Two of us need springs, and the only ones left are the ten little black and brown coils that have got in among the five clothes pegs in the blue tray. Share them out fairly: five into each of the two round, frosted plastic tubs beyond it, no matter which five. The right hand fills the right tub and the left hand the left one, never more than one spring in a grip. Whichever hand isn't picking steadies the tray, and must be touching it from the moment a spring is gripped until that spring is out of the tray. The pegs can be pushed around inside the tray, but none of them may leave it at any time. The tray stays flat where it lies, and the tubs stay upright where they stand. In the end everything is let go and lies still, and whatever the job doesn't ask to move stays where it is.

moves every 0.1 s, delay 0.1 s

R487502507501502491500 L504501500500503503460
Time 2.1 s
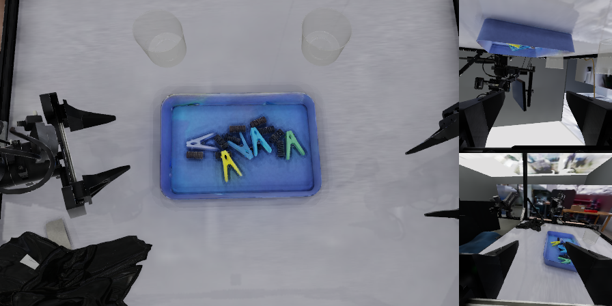C578 R566634265403512478478496597080 L463653284591530530466508594080

R475505514501504481500 L509502500501506507460
R460506523501506470500 L515502499501511511460
R451509527501507463500 L519504499502513514477
R446510531501508461500 L521504499501515516489
R446512530502507460500 L521504499502515516500
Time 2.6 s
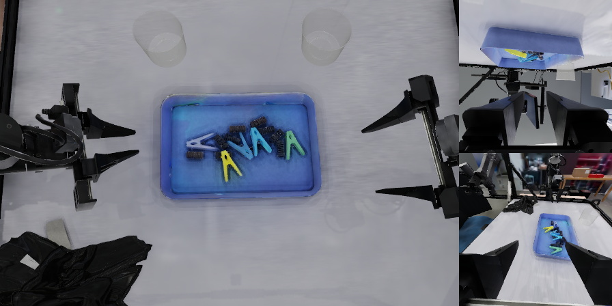C578 R549637274417554488486500599080 L469655284587546517479503598027

R449511529502507462500 L518503500502512514500
R452509527502507465500 L515503499501510511500
R466507520502505474500 L510502500500507508500
R478505513502504483500 L507501499501506505500
R490503506501502492500 L503501499501503502500
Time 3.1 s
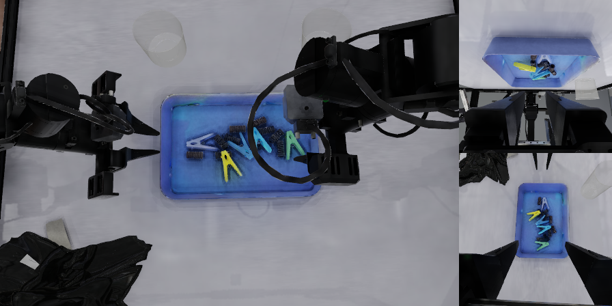C578 R527643286461592499497499600080 L476656284578563502497501600026

R496501503
hold
hold
hold
hold
R498510507501495496460 L504515503
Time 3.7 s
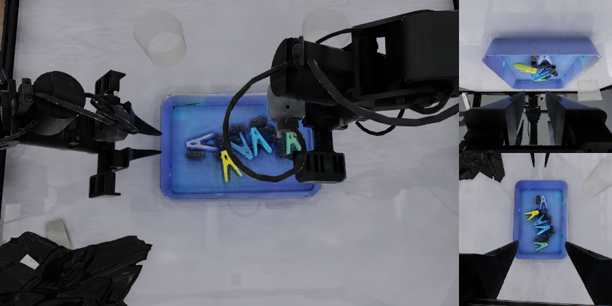C578 R526643286465594500498499600080 L477657284577564501498500600026

R496520512502490492460 L507530507
R492534521504483486460 L507531507
R490543524504478483468 L506525505
R490543525504478483480 L503514502
R491539523504481485492 L501504501
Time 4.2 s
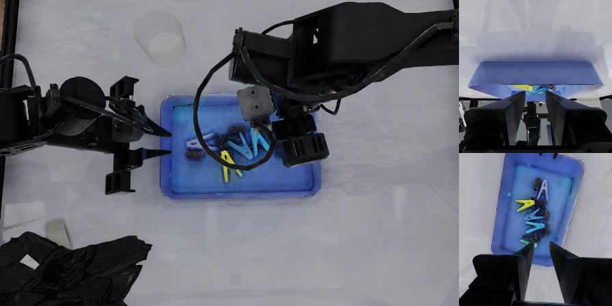C578 R522658295484599499473497596021 L479668286577564501498500600026

R493527516503487490500
R496518511502490493500
R498508505501495497500
R499502502
hold
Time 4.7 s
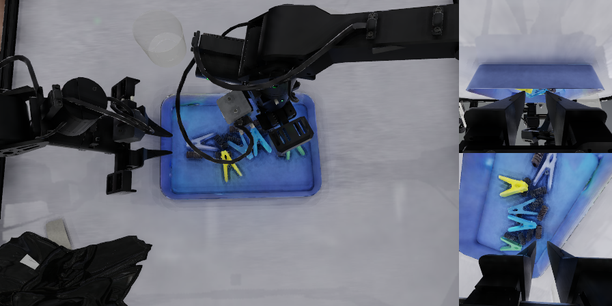C578 R519668301498600500455499589017 L479669287577564501498500600026

hold
L501501500
L500505500
L500504499
L500503500
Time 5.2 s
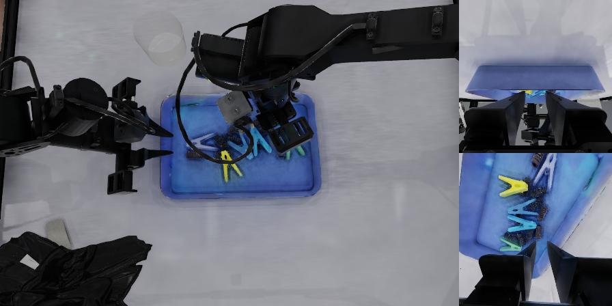C578 R520668301498600500455499589017 L479669287577564501498500600026

L500503500
L499504500
L499504500
L499503500
L499503499
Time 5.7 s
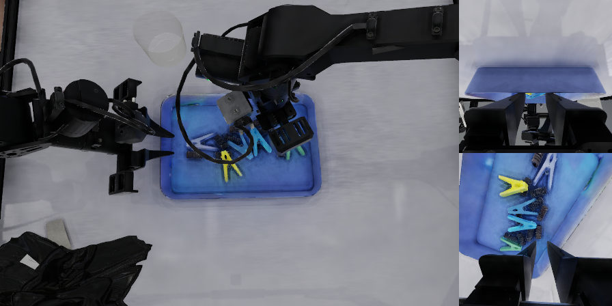C578 R520668301498600500455499589017 L480670287578563501498500600026

L498503499
L498502500
L499502500
L498502499
L499501500
L499502500
R500507499500500499500
R501515497
R501518498 L499500500
R500518500
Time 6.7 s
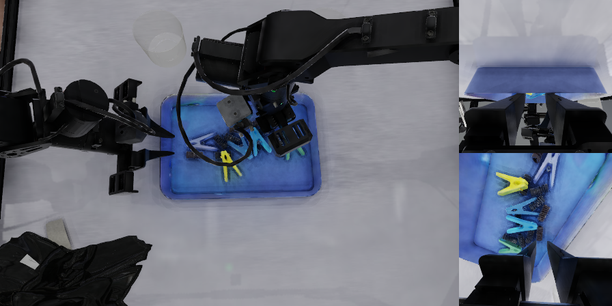C578 R520671300498600500455499589017 L480670287578563501498500600025

R500514500
R500510500
R500505500
hold
hold
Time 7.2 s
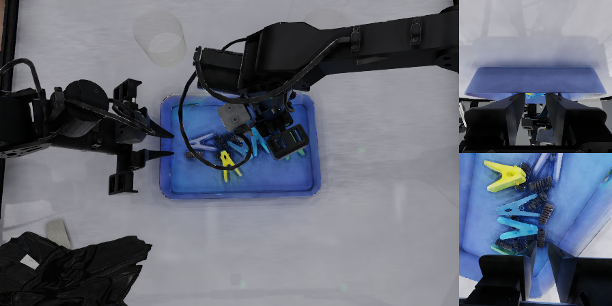C578 R520676300498600500455499589017 L479670286578563501498500600025

hold
R500500500500500499483
R500501500500500499483
R500500500500500500489
R500500500500500500489 L499500500
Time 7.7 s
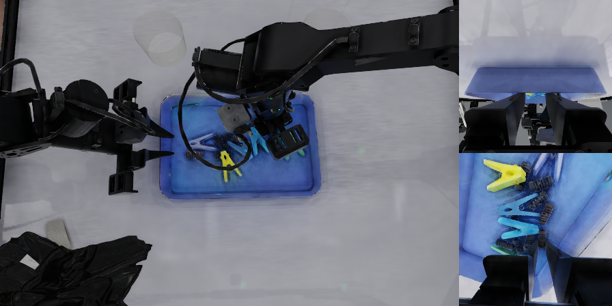C578 R520676300499600500455500589011 L479670286578563501498500600025

R500500500500500500489
hold
hold
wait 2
R501486500
R502471501
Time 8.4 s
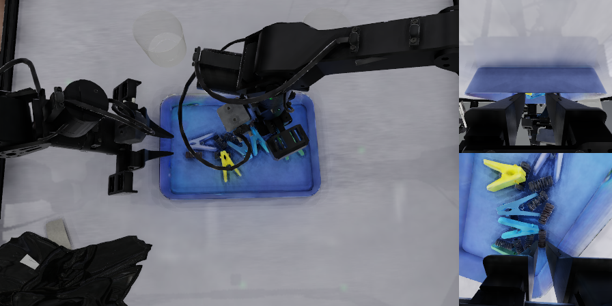C578 R520676300499600500455499589011 L479670286578563501498500600025

R511461511500503500490
R519459522500506501490
R529465533500509501490
R535470539501510500490
R538474543501510499490
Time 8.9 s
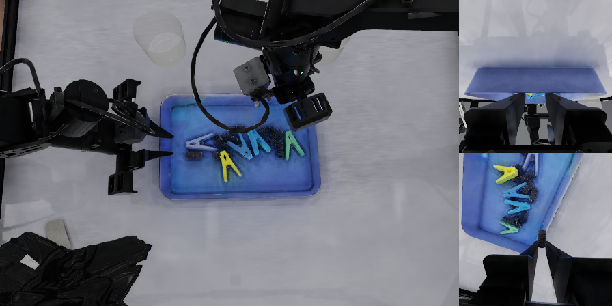C578 R528659310498600500464499593011 L479670286578563501498500600025

R538476543500509500490
R538484543500510500490
R538492542500511500490
R527511530500508500490
R517526520500504500490
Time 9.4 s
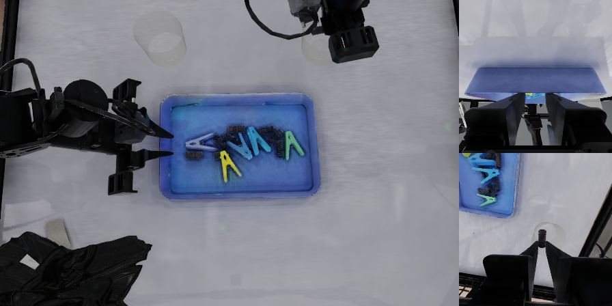C578 R546651332499600501481499598011 L479670286578563501498500600025

R505537509
R500541504
R499534501
R499524500
R498510501
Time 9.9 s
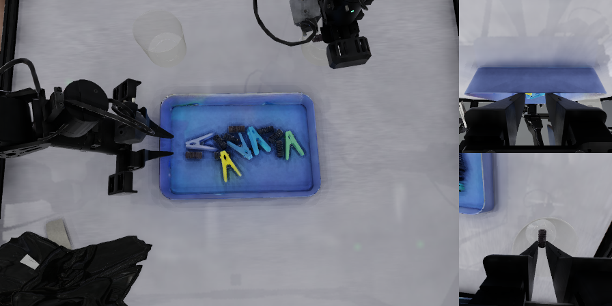C578 R548668336499600501483499599011 L479670286578563501498500600025

R499503501
hold
hold
R499499500500500500514
R500499500501500500508
R500500500501500500505
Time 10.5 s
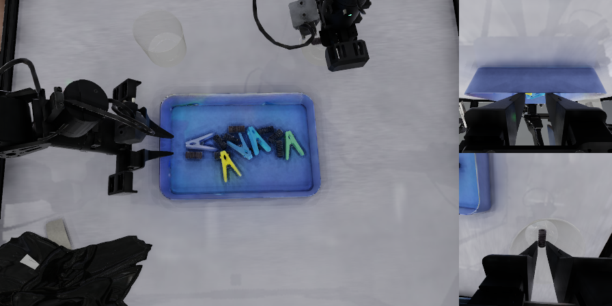C578 R548670335499600501483499599016 L479670286578563501498500600025

hold
hold
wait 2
R500484500
R501468500 L500499500
R500455496
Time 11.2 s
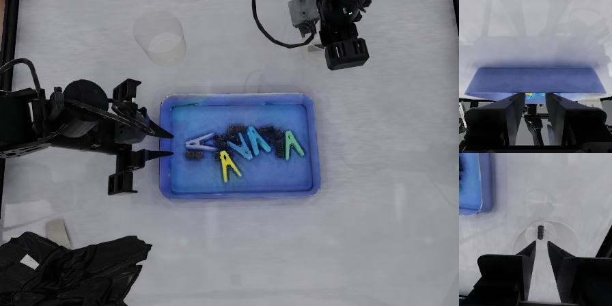C578 R548666336499600501483499598019 L479670286577563501498500600025

R497451492
R485468477499500500500
R473487463
R464503452499499501500
R462508449
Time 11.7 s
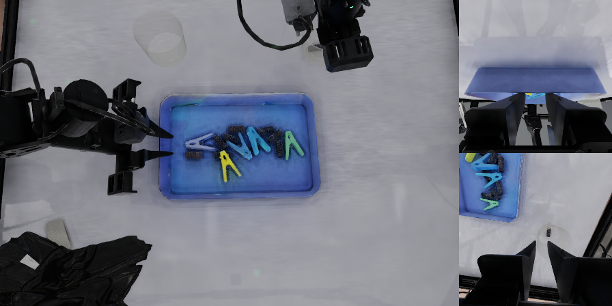C578 R541651325500600501482499598019 L479670286577563501498500600025

R462511447
R461512447499499500500
R466521455
R471530463
R483530479
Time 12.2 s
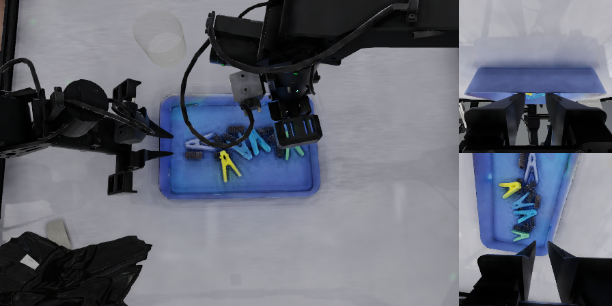C578 R524659300500600501481499598019 L479670286577563501498500600025

R492524492500499501500
R499512499 L500500500
R500504500
hold
hold
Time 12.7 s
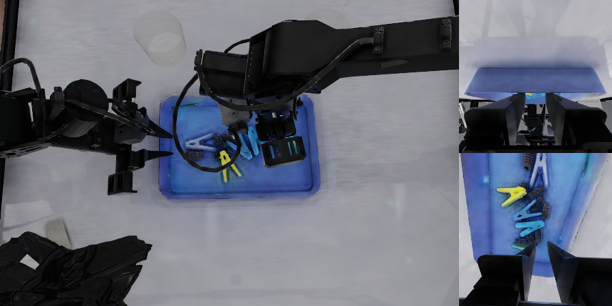C578 R521667296499600501480499598019 L479670286577563501498500600025

L500501500
hold
R499505499
R499511499500499500500
R498514498
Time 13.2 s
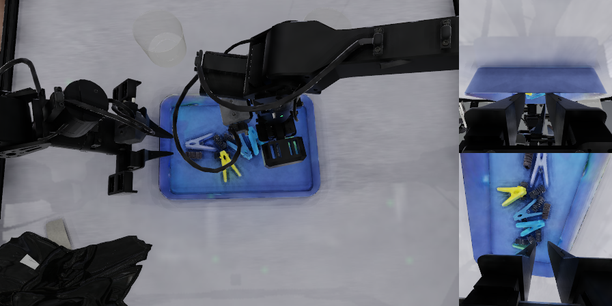C578 R521668296499600501480499598019 L479670286577563501498500600025

R499515499
R500514499
R500513500
R500510500
R500507500
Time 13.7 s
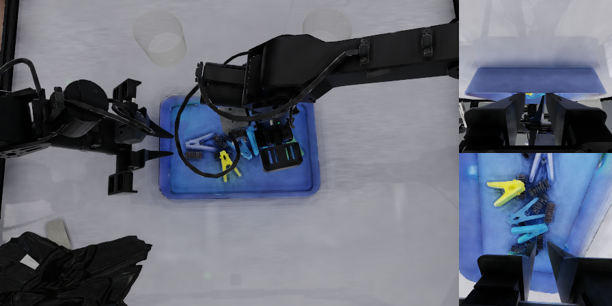C578 R521675295499600501479499598019 L479670286577563501498500600025

R500504500
hold
hold
hold
R500501500500500500481
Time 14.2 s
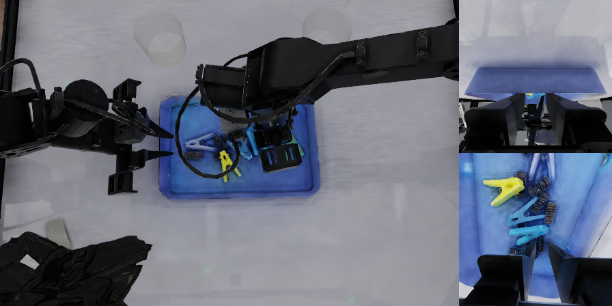C578 R521676295499600501479499598019 L479670286577563501498500600025

R500501500500500500481
R501500500500500499489
R500500500500500500489
R500500500500500500489
hold
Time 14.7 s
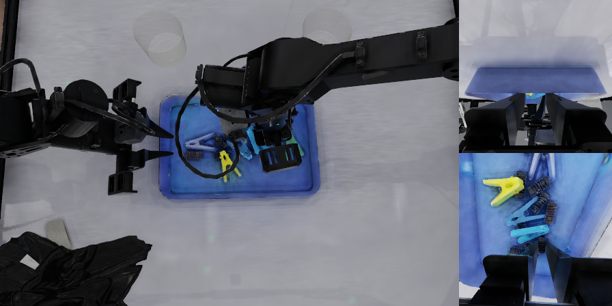C578 R521676295499600501479499598011 L479670286578563501498500600025

hold
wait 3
R501485501
R503471501
R512461513500501500490
R520460524500502500490
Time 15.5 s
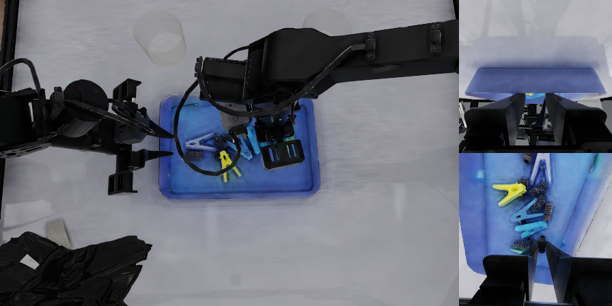C578 R522669296499600501479499598011 L479670286578563501498500600025

R528466538501504500490
R533471543501504500490
R536476546501504500490
R537477547500504500490
R536484547500505500490
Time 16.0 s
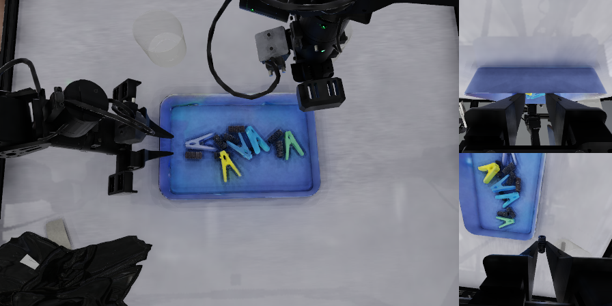C578 R535653316499600501486499599012 L479670286578563501498500600025

R536490547500505500490
R525509535501503500490
R516525523
R506538510
R501542504
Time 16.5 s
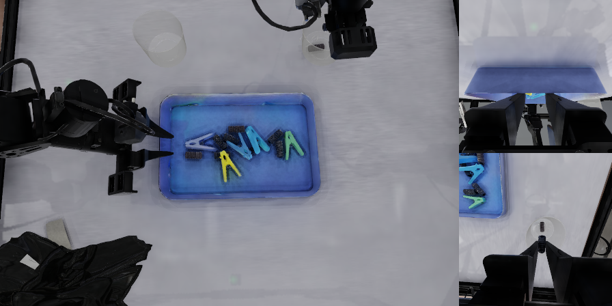C578 R548657334499600502491498600012 L479670286578563501498500600025

R499535500
R499525500
R499512500
R501504499
R500500500
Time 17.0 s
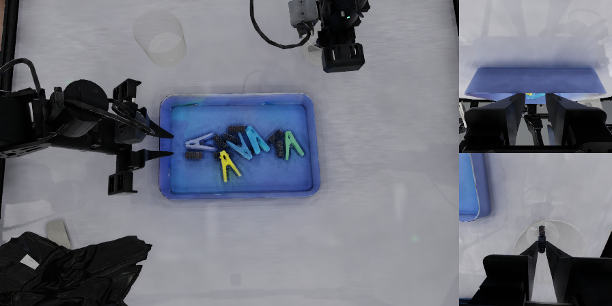C578 R548669335499600501491499600012 L479670286578563501498500600025

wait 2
R500500500500500500514
R500500500500501500508
R500500500500500500506
R500500500
hold
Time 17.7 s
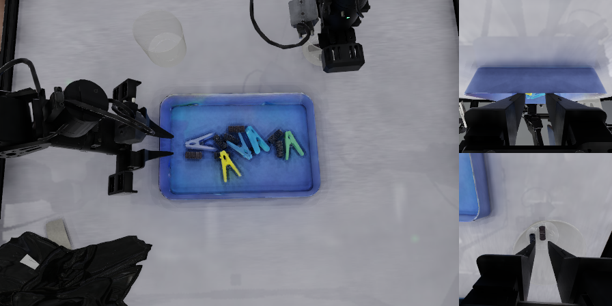C578 R548670335499600501491499600020 L479670286578563501498500600025

hold
R501484500 L500499500
R501468500
R499455496
R497451492
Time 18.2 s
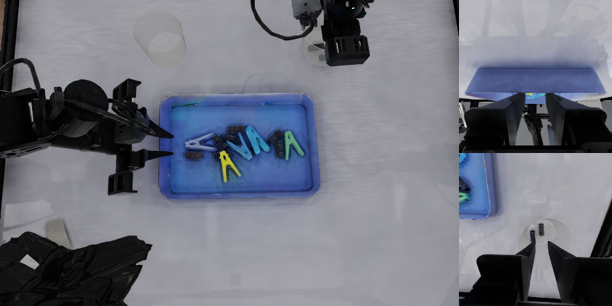C578 R548661335499600501491499600020 L479670286577563501498500600025

R484468477500498500500
R474488463500497500500
R465504452500496500500
R462509449499496500500
R461512448499496500500
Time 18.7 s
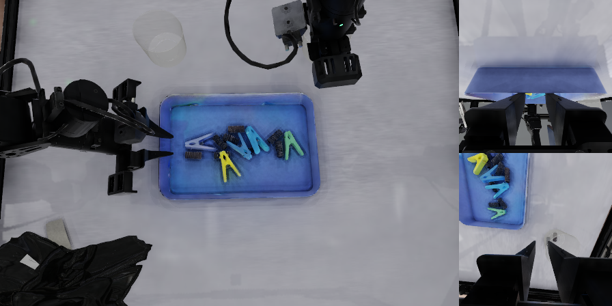C578 R537652319499600501487499599020 L479670286577563501498500600025

R461512447499496500500
R466521455500496501500
R471530463500496501500
R484530480
R493526491499499499500
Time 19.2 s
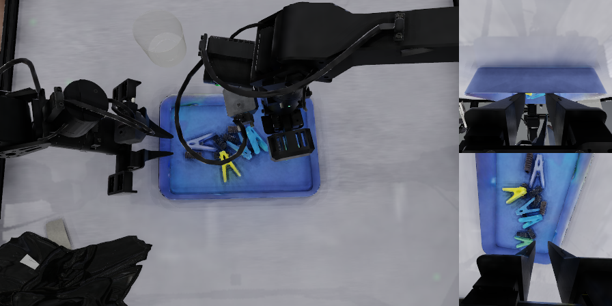C578 R522662296498600501479499598020 L479670286577563501498500600025

R498513499
R499505500
hold
hold
hold
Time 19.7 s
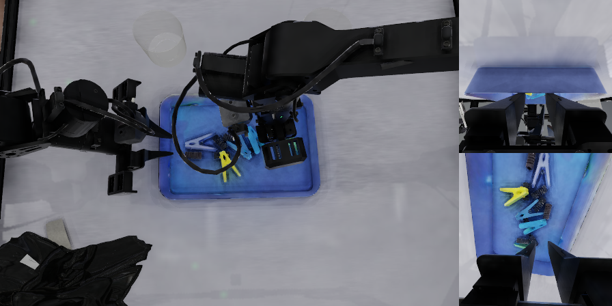C578 R521667295499600501479499598020 L479670286577563501498500600025

hold
R502502500501490500500
R505502498501480500500 L500501500
R506503498502475500500
R505502498501475501500
R504503498501476500500
R503503498501477500500
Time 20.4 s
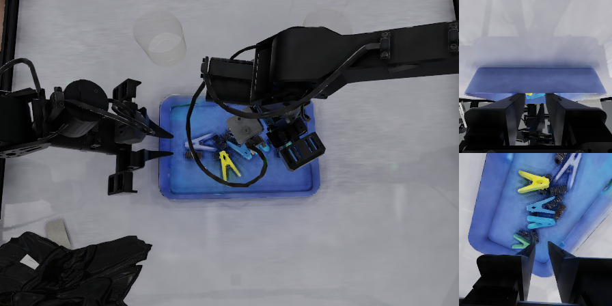C578 R523668295499600500447499585020 L479670286577563501498500600025

R504505499501483500500
R504507499501487500500
R502512499501493500500
R500516499
R500516500
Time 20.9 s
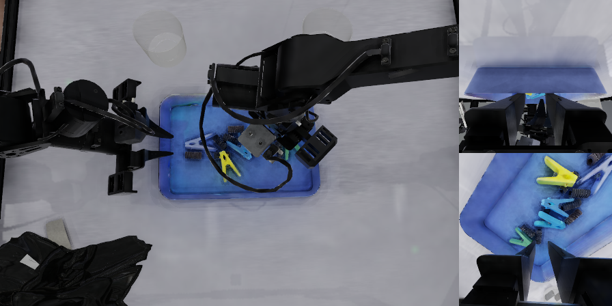C578 R525672294498600500429499570020 L479670286578563501498500600025

R500514500
R500507500
R500503500
hold
hold
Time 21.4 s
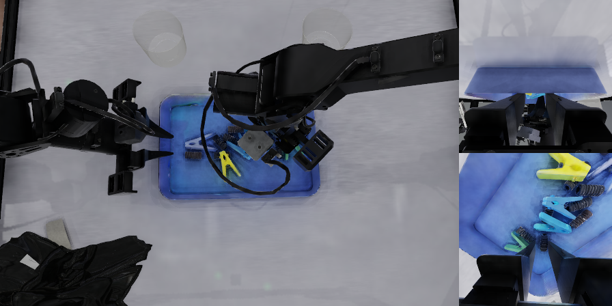C578 R525676294498600500429499570020 L479670286578563501498500600025

R500500500500500500480
R500500500500500500480
R500500500500500500489 L500500500
R500500500500500500489
R500500500500500500489
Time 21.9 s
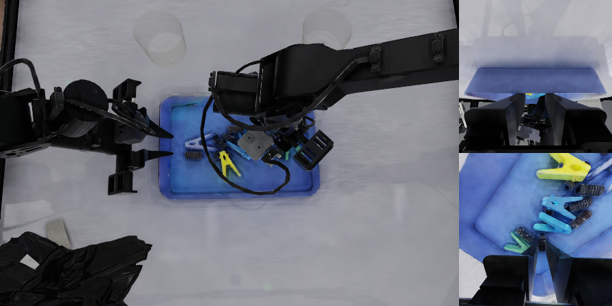C578 R525676294498600500429499570011 L479670286577563501498500600025

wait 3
L500499500
R501485501
R502470501
R509461513500505501490
R517460526500510501490
R525465539500515500490
R529470546500517500490
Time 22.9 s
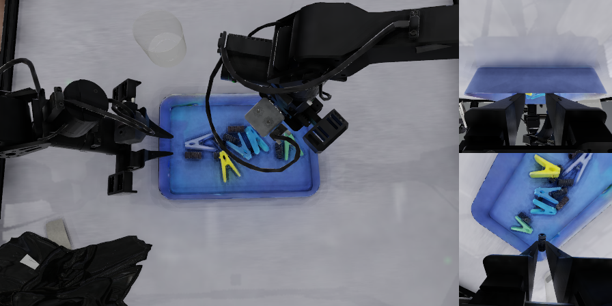C578 R529661301498600500435498576011 L479670286577563501498500600025

R531475549500518500490
R530476550500517500490
R530483549500518500490
R530491550500519500490
R522510538500514501490
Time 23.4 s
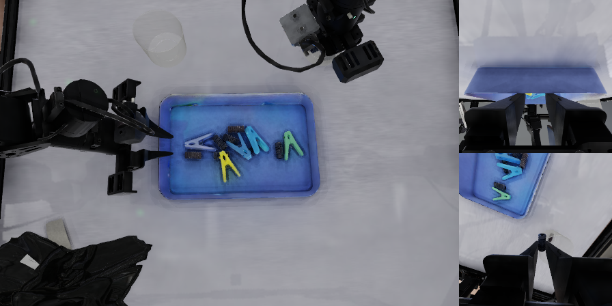C578 R543650326499600501462499592011 L479670286577563501498500600025

R514524525500508501490
R505538510 L501501500
R499542504
R498535501
R499525501
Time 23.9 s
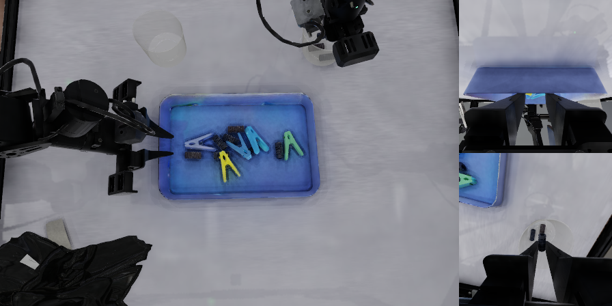C578 R547665335498600501472498596011 L479670286577563501498500600025

R499511501
R500504501
hold
hold
R500500500500500500514
R500500500500500500507 L499501500
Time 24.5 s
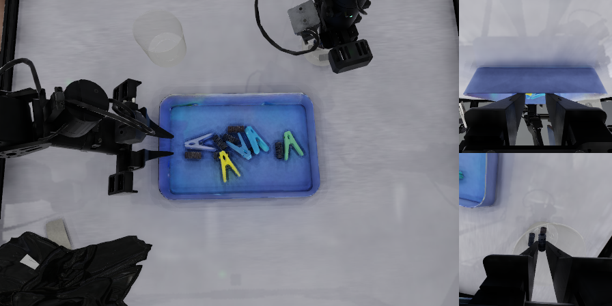C578 R548670335499600501472499596012 L479670286577563501498500600025

R500500500500500500505
hold
hold
hold
hold
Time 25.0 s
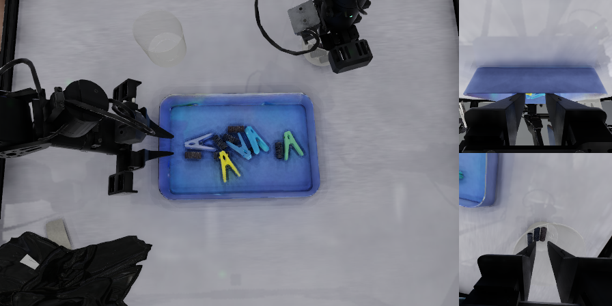C578 R548670335499600501472499596019 L479670286578563501498500600025

R501483499
R502465499 L500501500
R499453494
R497452489
R486471470500503500500
R477490453499507501500
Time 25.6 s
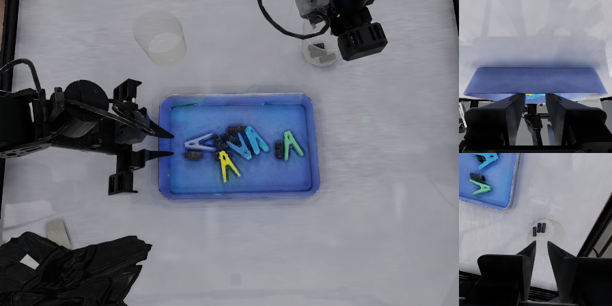C578 R546652331499600501472499596019 L479670286578563501498500600025

R471505442499508501500
R470509439499507500500
R469510438499507500500 L500500500
R469511438499507500500
R472519446499508501500
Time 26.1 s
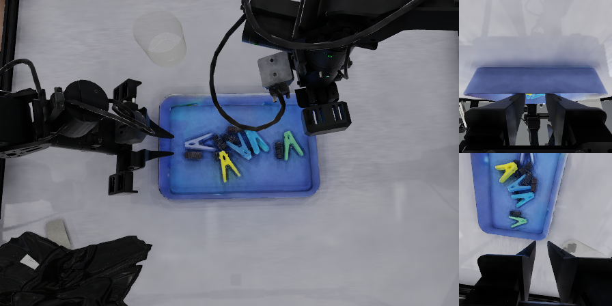C578 R533655302499600501484499599019 L479670286578563501498500600025

R475528453499508501500
R485529473499506500500
R494526489499504500500 L500499500
R499515499
R499505499
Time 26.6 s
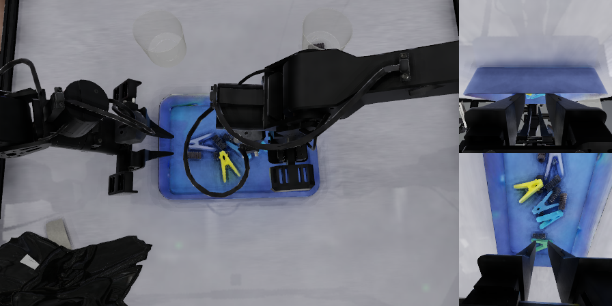C578 R526667286498600501494499600019 L479670286578563501498500600025

hold
hold
hold
hold
R500505500501499500518
